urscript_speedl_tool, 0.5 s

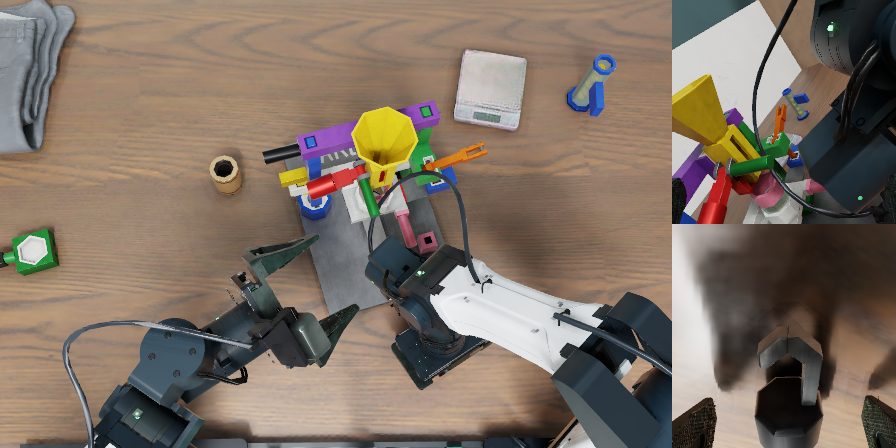R 144 904 116, 13 97 -20, 85 -1 53, 68. L -8 684 176, 82 4 57, 46 53 -71, 90. Camera 925, 0 95 33, 100 0 0

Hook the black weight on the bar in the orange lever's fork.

speedl(in_tool([0.002, 0.002, 0.000, 0.00, 0.00, 0.00]), a=5) # right
rq_move(62) # right
speedl(in_tool([0.000, 0.000, 0.000, 0.00, 0.00, 0.00]), a=5) # left
rq_move(0) # left
